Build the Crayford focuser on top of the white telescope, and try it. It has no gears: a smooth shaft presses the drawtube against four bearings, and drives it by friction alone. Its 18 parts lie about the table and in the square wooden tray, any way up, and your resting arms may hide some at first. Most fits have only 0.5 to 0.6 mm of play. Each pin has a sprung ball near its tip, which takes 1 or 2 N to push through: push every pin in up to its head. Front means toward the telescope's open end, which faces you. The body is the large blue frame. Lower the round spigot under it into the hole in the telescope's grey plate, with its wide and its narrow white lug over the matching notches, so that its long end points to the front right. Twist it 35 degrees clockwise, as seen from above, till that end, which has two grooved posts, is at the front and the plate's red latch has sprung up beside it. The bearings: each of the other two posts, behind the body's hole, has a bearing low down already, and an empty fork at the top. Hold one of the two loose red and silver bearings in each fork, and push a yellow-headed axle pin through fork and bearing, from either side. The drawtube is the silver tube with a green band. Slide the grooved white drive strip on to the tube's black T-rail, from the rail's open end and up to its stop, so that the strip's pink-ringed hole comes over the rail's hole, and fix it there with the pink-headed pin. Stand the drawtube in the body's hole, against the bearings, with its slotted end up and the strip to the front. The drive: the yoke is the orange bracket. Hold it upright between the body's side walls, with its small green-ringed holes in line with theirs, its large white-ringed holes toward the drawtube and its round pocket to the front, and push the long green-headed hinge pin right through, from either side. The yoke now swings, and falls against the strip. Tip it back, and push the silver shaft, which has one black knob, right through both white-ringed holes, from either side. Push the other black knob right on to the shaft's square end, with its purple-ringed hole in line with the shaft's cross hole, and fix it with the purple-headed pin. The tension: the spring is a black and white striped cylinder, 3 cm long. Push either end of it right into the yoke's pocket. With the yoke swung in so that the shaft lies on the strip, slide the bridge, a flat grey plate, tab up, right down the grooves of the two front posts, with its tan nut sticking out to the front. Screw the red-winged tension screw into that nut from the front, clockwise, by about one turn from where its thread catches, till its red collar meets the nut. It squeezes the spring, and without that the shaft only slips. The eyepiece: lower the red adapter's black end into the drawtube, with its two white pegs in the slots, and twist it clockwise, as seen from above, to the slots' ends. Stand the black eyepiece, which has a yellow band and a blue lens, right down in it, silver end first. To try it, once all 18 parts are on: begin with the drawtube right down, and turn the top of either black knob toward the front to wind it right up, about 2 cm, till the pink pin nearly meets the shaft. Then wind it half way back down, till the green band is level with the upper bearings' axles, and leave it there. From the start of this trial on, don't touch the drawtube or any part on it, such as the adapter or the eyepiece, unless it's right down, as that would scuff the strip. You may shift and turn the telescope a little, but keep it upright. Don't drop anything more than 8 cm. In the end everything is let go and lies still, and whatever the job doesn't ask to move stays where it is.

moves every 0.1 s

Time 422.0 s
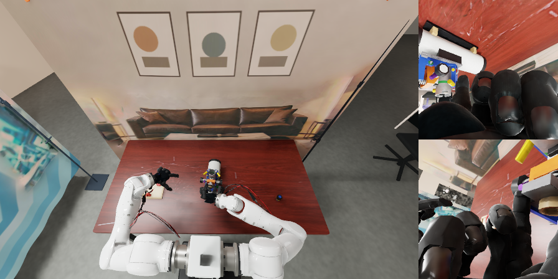C550 R493771377514533593599494487028e592743296 L430763376539591484538500593074e382747277

hold
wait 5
R499500493500500500540 L492508500501498503460
R498500486500500500540 L483517500501497507460
R499502478499499499528 L478524499501496509472
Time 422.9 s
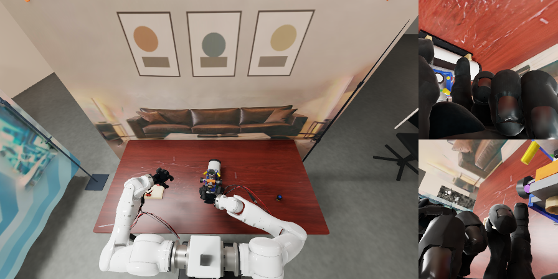C550 R492770374515532594599494486067e593743294 L425767377533594487535501594031e382747275

R502507475497499499510 L476525499501495509494
R500496481 L479523498501495508500
R505495488497501503500e510491496 L478524499501495508500
R511494493495503505500e512489495 L477525499502495508500
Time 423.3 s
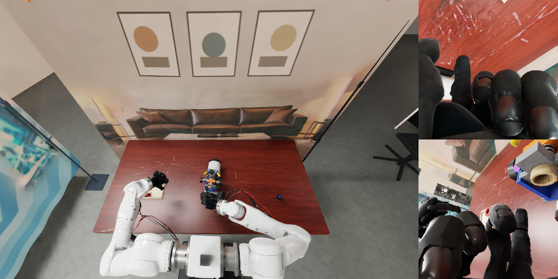C550 R494772368515537591599495485073e596742291 L415776377521597492528502596025e384748271

R514492497495504506500 L475527499502494509500
R508493498497503505500 L485518498500496505500e499498491
R508494499496503505500 L485518498500497505500e498497492
R510493499493504507500 L478522499501496508500
